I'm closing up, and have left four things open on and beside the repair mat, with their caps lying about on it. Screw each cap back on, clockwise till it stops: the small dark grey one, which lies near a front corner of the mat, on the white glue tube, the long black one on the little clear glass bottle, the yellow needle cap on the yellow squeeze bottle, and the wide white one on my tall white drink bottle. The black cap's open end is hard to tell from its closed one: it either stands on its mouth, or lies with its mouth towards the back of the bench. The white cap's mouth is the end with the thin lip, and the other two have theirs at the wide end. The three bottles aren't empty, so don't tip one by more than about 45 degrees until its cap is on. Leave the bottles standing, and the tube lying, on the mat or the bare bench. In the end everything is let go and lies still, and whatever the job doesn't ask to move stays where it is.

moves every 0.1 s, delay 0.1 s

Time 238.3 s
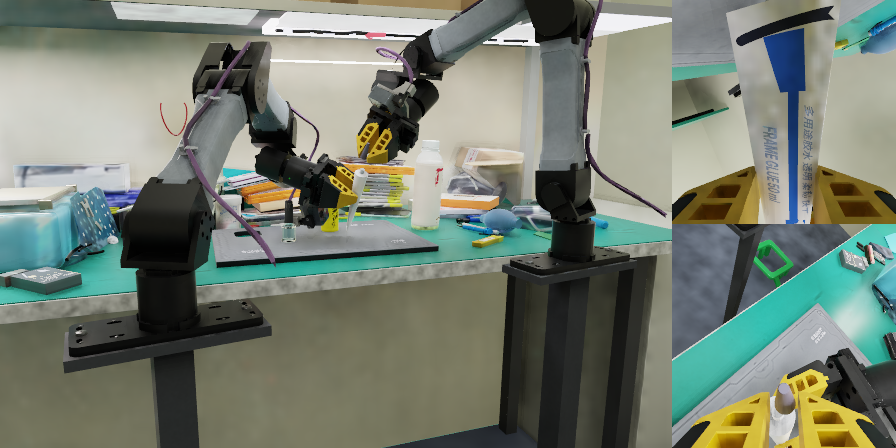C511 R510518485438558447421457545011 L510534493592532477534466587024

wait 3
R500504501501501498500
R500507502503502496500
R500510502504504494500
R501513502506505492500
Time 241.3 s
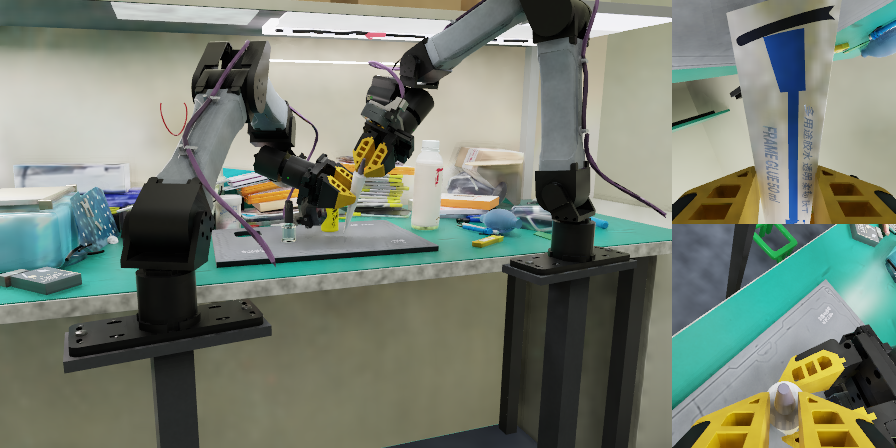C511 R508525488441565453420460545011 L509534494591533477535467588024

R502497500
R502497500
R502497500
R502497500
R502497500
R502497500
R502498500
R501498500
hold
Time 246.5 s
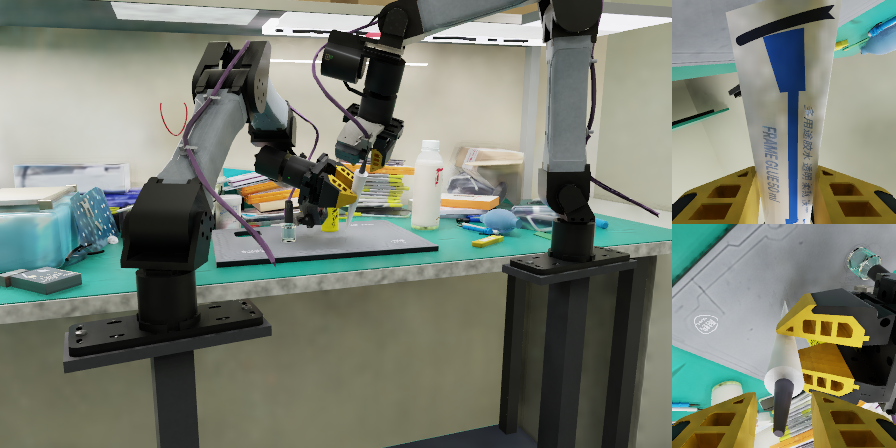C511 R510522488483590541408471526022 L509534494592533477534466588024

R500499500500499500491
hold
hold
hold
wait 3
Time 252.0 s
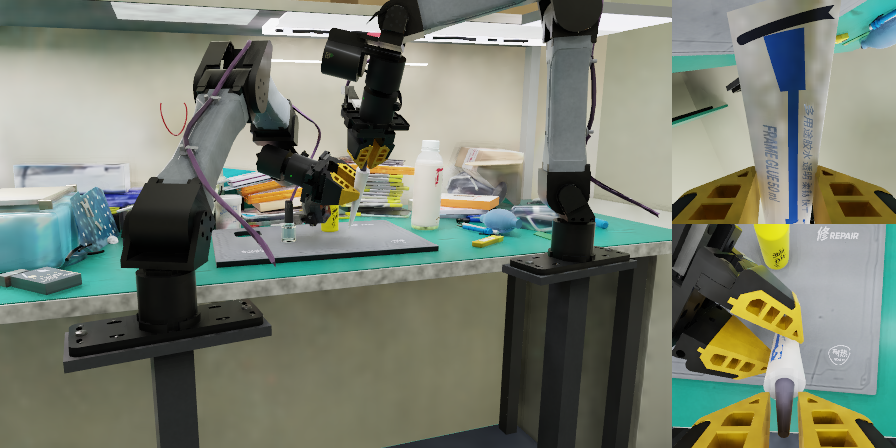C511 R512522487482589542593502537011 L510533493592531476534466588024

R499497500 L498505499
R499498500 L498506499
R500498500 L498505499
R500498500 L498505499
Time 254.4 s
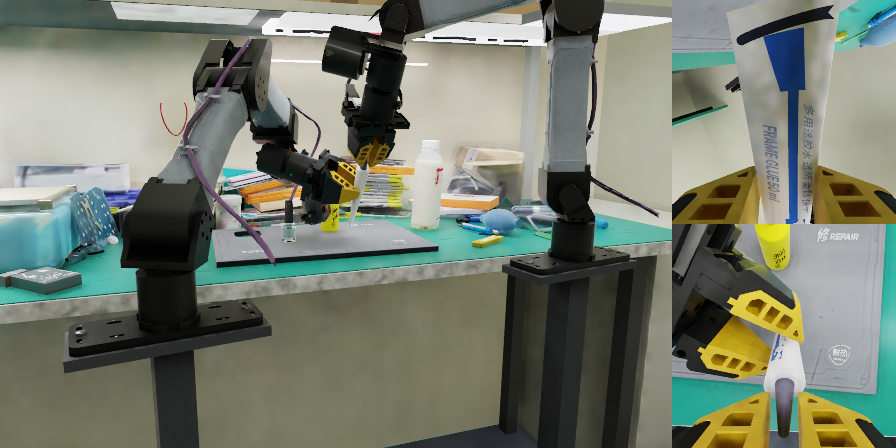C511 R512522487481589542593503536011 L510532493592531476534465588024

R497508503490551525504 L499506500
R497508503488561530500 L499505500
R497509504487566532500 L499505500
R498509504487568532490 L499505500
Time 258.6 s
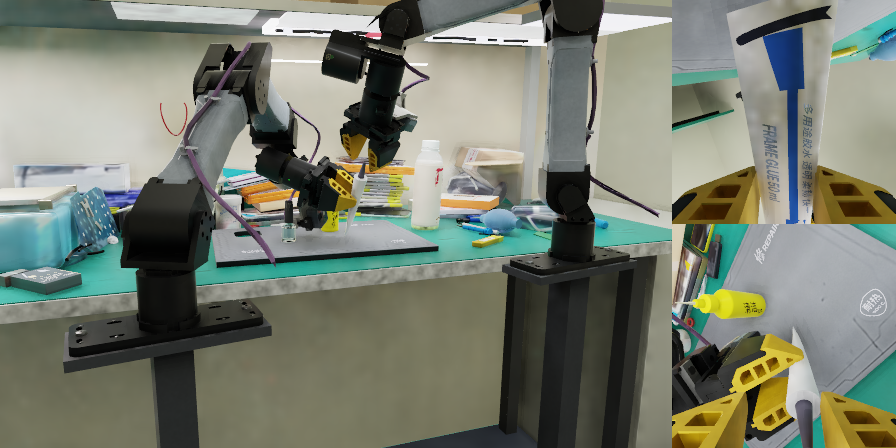C511 R511521490483585550573545449037 L509536492590535475537468587024

R532483466493489495511 L505491500503502506490
R548489467493491493506 L505491499504503511490
R543494472493493494500 L504492499505504511490
R545499473494493493511 L504493496505504514490
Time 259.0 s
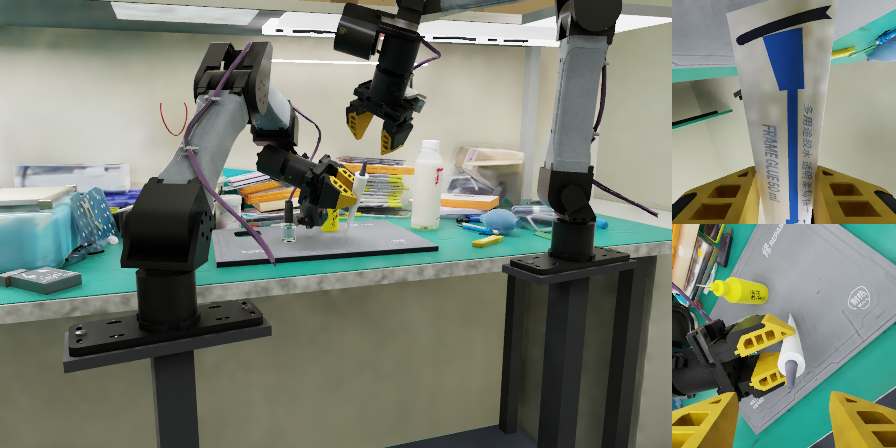C511 R516513484479584549577546455047 L510535493589537474538470588024

R548504474494493492511 L503494495505504516490
R555505473495492491506 L501494495505504519490
R545502479495494493500 L500490497507504516490
R545503481495494493500 L500487498508504519490
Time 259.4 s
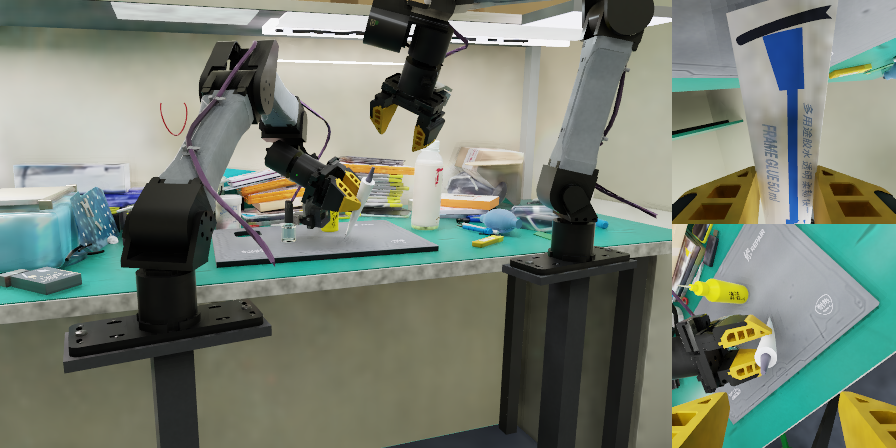C511 R527511479479585548581543459058 L512538491584546471544475586024

R546506483496494492500 L498488497508503523490
R540509484496494492500 L497489497509502527490
R529507487496496494500 L496489498510502529490
R518507490496497494500 L494490501511500530490
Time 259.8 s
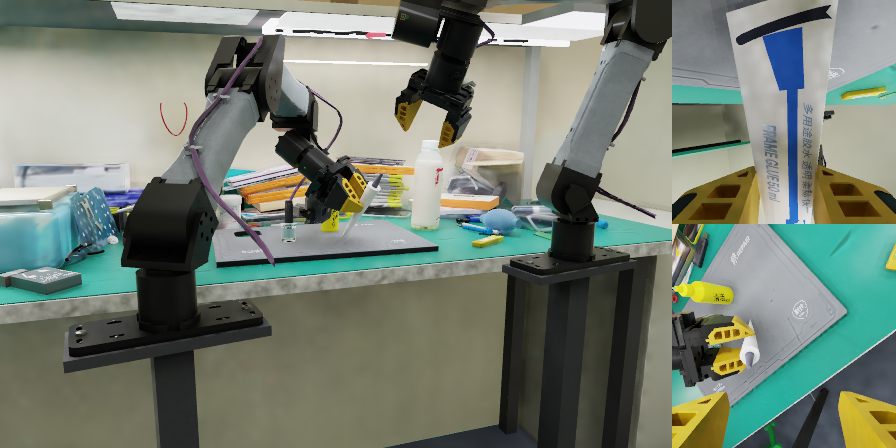C511 R536510476478585547583542463058 L513539490573561469551482584024

R514510491496498494500 L491491505512499530490
R513510491495498494500 L488493506512497531490
R512510491495498495500 L487493509513496531490
R511508491495498496500 L486493511514494530490
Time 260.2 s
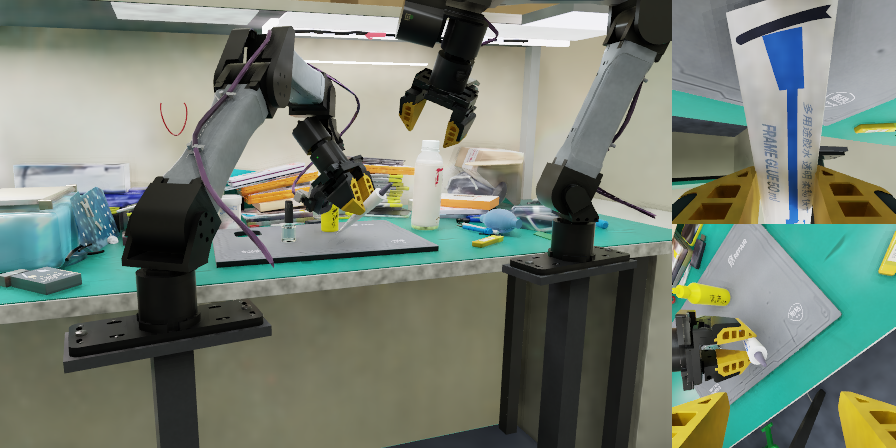C511 R538510476480586547584540463058 L514542490555579472556491583024

R507505492496498498500 L486493513515494530490
R504502494496499499500 L485495515516493530490
R501501497 L485497519517492530490
L485504519517492529490
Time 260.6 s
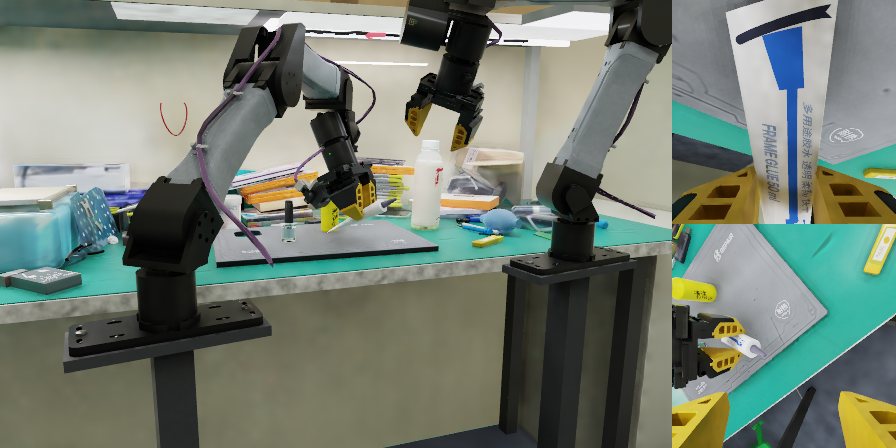C511 R540512474482588544586536463058 L513545490534591477554501584024

L486509520516492527490
L487511521515494523490
L488513519513495519490
L489515518511496515490
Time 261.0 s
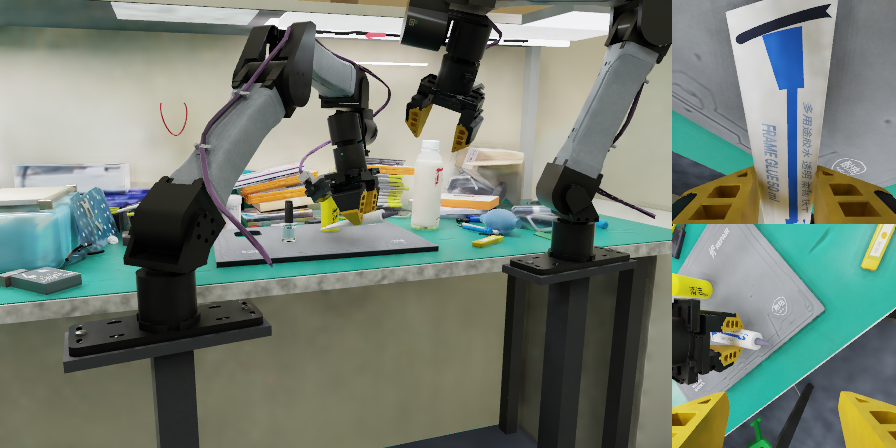C511 R540512474482589543586535463058 L512548491515598485550506587024

L490517516509497513490
L490519514507498512490
L491521511506498512490
L492520510505499511490
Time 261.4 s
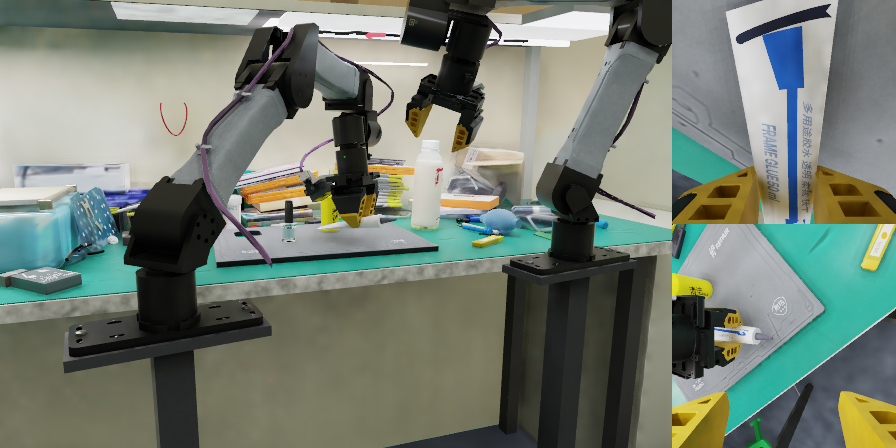C511 R540512474482589543586535463058 L511550492510599488547506588024

L493518510506499511490
L493517510506499510490
L493514510506499509490
L492511510506500508490
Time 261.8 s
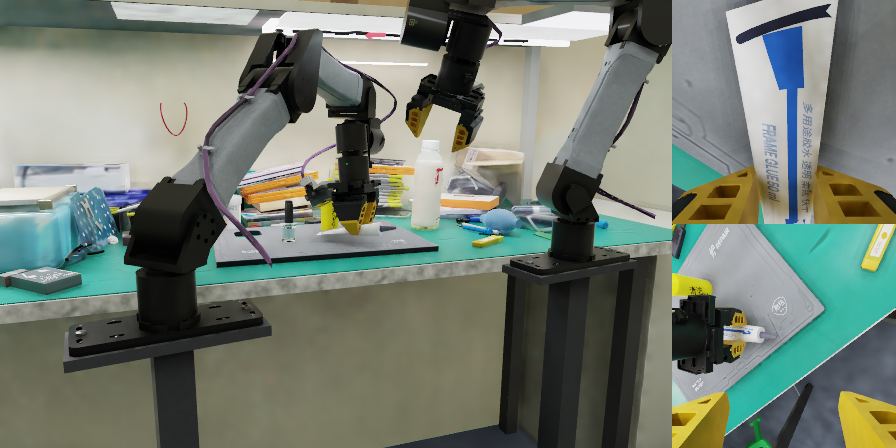C511 R541512474482589543586535463058 L511553492506599488546508588024

L492511509505500508490
L492511509505500508490
L492510509505500508490
L492510509505500508490
L493508508505500507490
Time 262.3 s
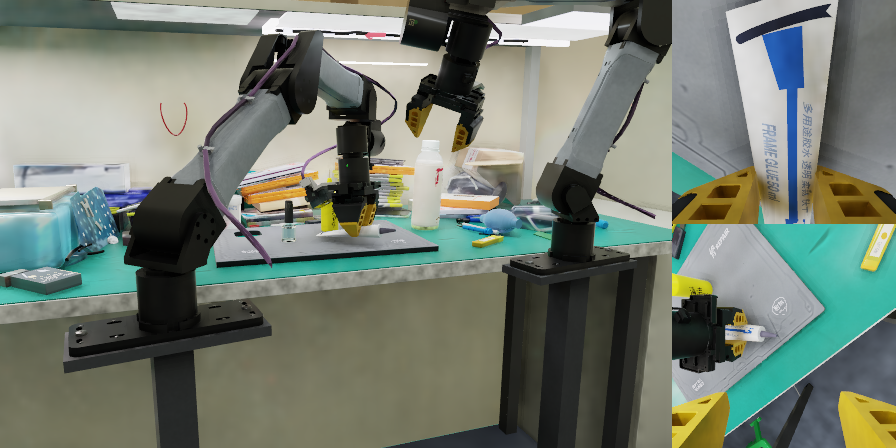C511 R541512474482589543586535463058 L510554493505599489546508589024

L495505506504500506490
L496503504503500504490
L496502502
L497502500
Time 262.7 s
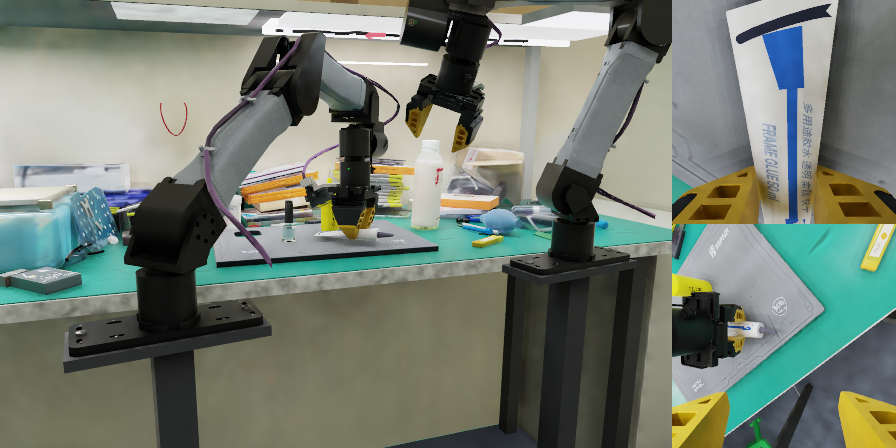C511 R540512474482589543586535463058 L509556495500600493545506589024

L498501499
hold
hold
hold
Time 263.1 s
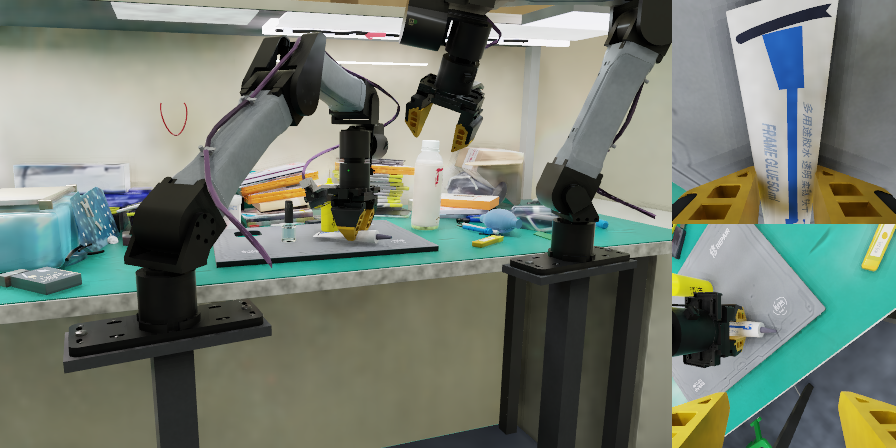C511 R540512474482589543586535463058 L509556495499600493545507589024

L500499499500500500531
L500499499500500500531
L500498500500500500520
L500498501
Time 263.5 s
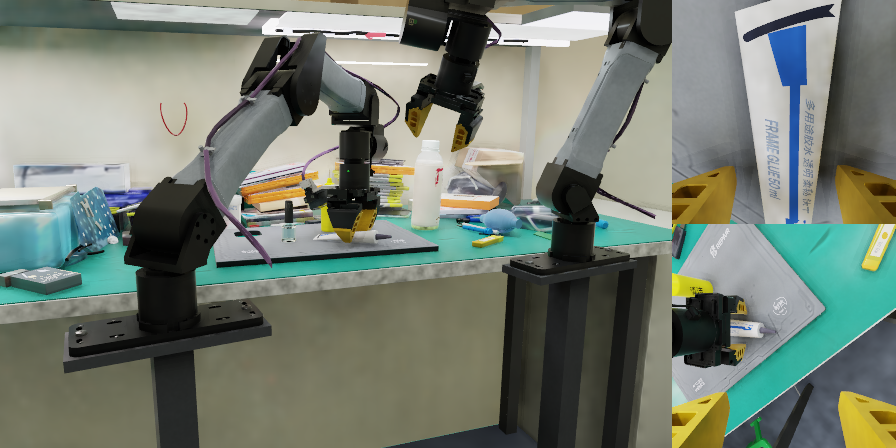C511 R540512474482589543586535463058 L509557495499600493545507589053

L500497501
L500497501
L500498501
L500498501
L500498501
L500498501
L501490501
L500483502
L500475502
L499472499
L489474481496500501506
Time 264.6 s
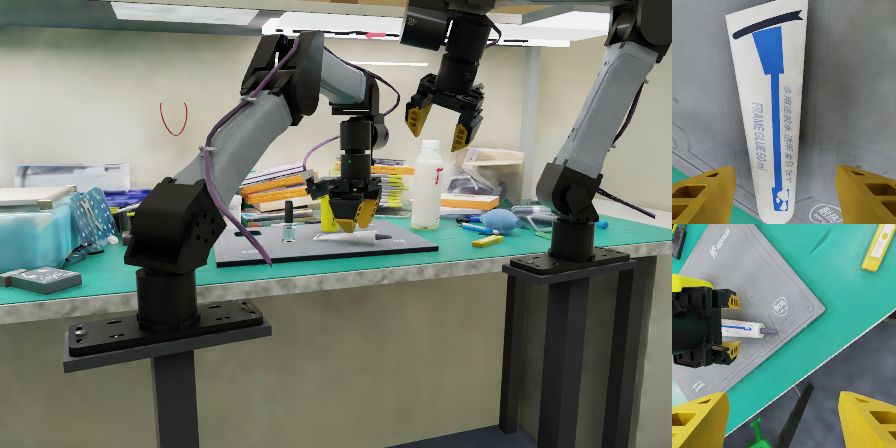C511 R540512474482588543586535463058 L510551497501600497545502589053

L481476464494500502506
L481483465494500503500
L492475484
L500476500505500497500
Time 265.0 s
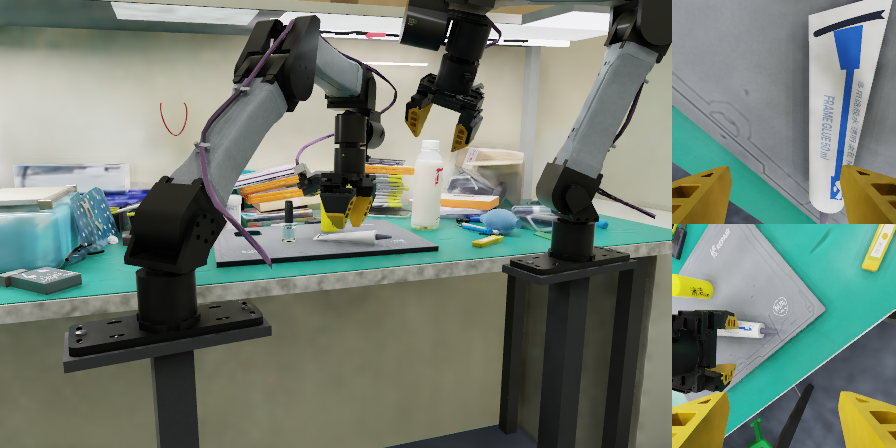C511 R540512474482588543586535463058 L506549489497599489545511588059

L499484500503500498500
L499488499
L499489499
L499489499
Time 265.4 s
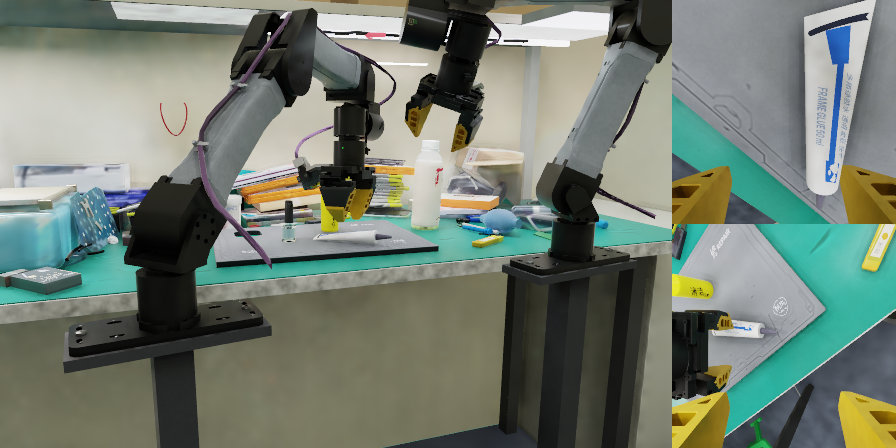C511 R540512474482588543586535463058 L506546489498600491545509589059

L499490499
L500494500
hold
L500503500
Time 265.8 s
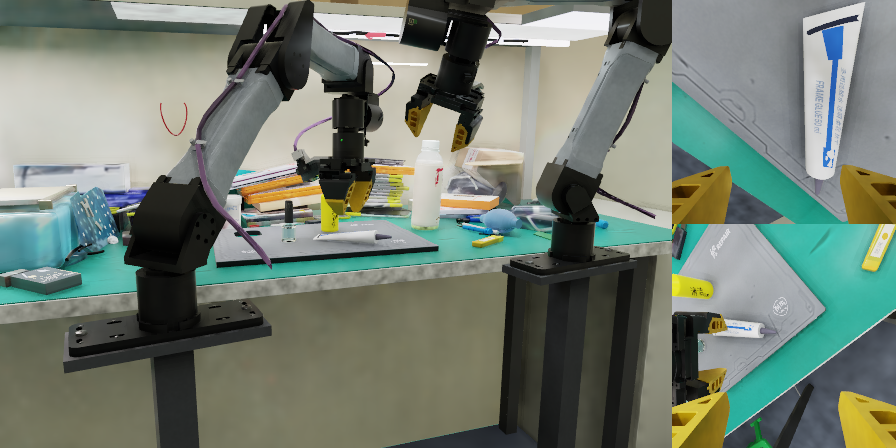C511 R540512474482588543586535463058 L506543489499600493545507589059

L500503499
L500503499
L501503499
L501503500
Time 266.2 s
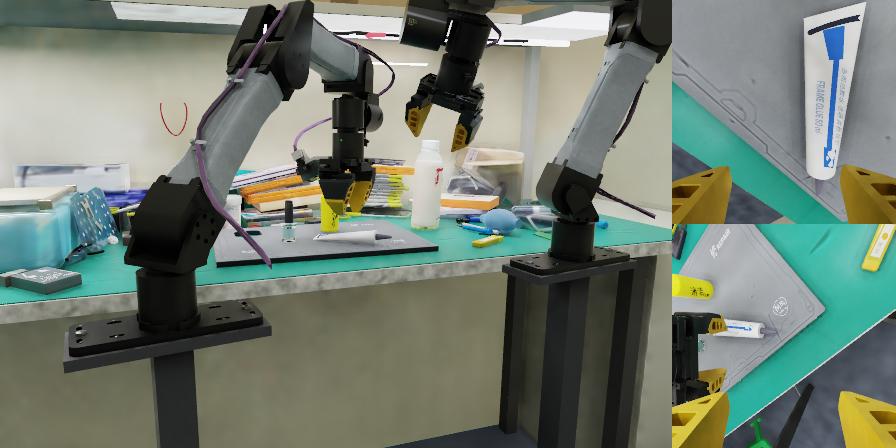C511 R540512474482588543586535463058 L505543489499600493545507589059

L501502500
L500502500
L500502500
L500502500
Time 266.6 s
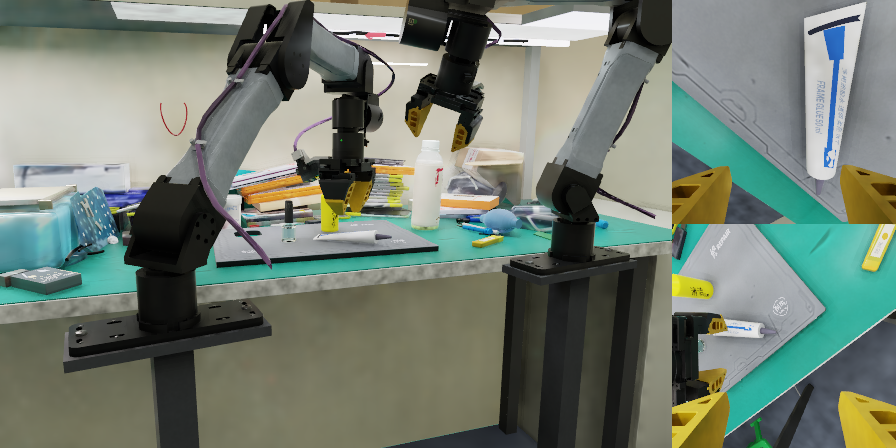C511 R540512474482588543586535463058 L505543489499600493545507589059

L501502500
L501502500
L501502500
hold
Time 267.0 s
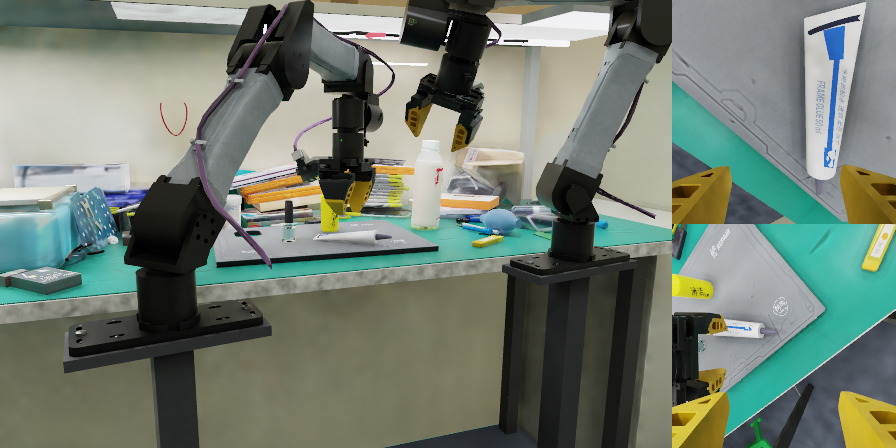C511 R540512474482588543586535463058 L505543489499600493545507589059

L500502500
done
